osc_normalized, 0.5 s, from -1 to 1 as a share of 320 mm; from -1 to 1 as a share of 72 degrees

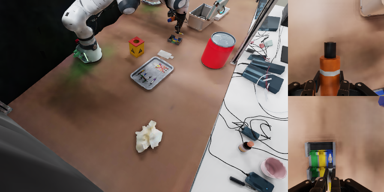R 473 41 80, 1 4 -100, 1 100 4, 8. L 359 199 89, -1 -10 -100, 95 -31 2, 37. Camera 841 -1129 868, -29 48 -83, 86 52 0

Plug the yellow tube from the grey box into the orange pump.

[0.144, -0.006, 0.156, 0.130, -0.016, -0.055, 1.00, 0.073, -0.094, 0.078, -0.199, -0.030, -0.263, 1.00]
